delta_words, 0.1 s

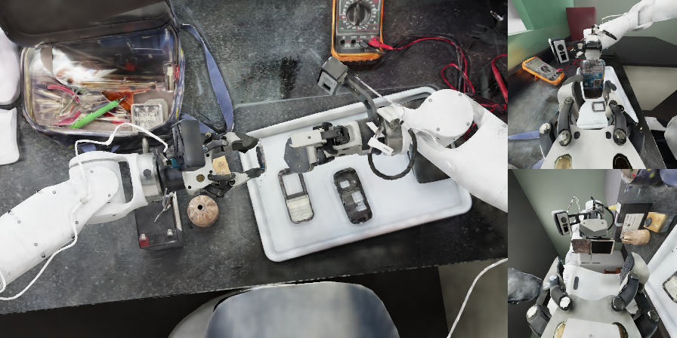R 50 961 207, -98 -1 -17, -1 100 0, 108. L 2 960 195, 98 0 20, 20 -1 -98, 35. Camera 1148, 0 98 18, 100 0 0

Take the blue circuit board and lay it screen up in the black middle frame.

R left 12 up 1 near 3 tipaway 0 open 1 L right 0 close 6
